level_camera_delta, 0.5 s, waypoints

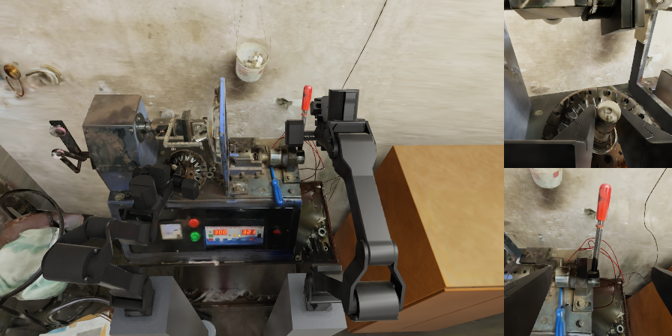R 182 581 531, -4 62 78, 100 0 5, 86. L -206 755 522, 22 23 95, 97 -1 -23, 13. Camera 871, 2 82 57, 100 -3 0

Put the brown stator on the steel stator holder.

R423543403525453508493 L545456421485539517487
